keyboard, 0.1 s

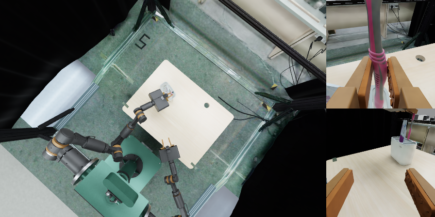R 20 1209 -141, -25 13 96, 97 -1 26, 43. L 56 1157 198, 83 31 46, 49 -2 -87, 11. Camera 1395, 0 100 8, 100 0 0

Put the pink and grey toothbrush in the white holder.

L> d2 f2 x6
